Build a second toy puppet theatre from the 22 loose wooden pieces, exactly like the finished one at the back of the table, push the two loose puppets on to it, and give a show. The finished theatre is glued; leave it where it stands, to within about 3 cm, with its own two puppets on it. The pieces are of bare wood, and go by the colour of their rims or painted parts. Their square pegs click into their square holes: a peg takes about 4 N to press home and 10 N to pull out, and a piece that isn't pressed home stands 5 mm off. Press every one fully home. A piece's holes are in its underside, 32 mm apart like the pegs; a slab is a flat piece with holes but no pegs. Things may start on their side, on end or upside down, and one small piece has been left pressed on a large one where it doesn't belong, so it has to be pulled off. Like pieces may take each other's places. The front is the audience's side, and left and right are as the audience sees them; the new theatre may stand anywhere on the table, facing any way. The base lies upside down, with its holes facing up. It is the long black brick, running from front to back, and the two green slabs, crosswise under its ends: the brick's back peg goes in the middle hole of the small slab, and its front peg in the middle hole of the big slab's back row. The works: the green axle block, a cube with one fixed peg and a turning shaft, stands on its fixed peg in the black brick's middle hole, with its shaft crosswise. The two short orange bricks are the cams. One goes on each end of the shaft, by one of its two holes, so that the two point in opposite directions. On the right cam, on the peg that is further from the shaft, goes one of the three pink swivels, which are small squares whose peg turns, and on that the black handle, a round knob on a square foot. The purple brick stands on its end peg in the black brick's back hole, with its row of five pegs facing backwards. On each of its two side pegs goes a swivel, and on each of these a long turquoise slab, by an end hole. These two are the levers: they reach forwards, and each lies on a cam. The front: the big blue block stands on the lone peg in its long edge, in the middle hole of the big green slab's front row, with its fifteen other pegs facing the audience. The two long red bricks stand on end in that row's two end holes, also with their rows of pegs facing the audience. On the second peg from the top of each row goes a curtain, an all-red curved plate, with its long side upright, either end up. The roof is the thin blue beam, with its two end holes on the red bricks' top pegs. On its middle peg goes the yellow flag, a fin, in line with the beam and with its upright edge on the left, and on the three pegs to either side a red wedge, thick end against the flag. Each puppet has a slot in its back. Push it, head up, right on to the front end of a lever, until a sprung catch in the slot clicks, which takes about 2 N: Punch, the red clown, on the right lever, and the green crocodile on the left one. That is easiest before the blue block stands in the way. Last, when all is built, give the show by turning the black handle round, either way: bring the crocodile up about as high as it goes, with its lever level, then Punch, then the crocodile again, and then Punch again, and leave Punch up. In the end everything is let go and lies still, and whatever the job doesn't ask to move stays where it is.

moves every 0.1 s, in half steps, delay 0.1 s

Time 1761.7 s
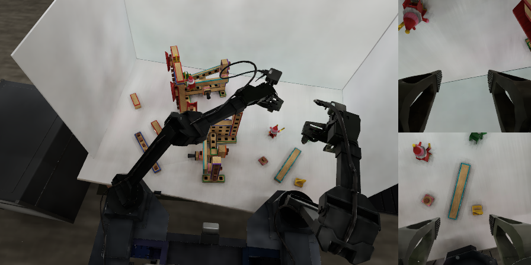C560 R602689344506599514409500541066 L565702402522588542412499548057

R501482520508496498500 L482430521506496490500
R503482522508496498500 L478432521506496492500
R501482522508496498500 L477432524506494492500
R503482522508496498500 L476432522504494493500
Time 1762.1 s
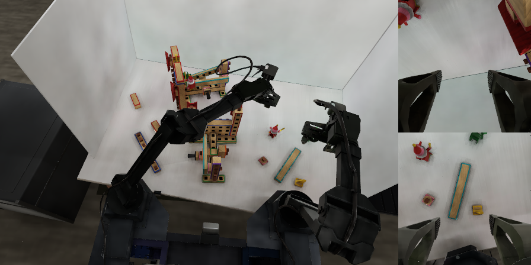C560 R601689344506599514409500540066 L561699405521588542411499546057

R503482522508496498500 L476430522504494493500
R503482522507496496500 L477432524506494492500
R503480522508496498500 L482432521506496490500
R503482522508496498500 L482434519508496490500
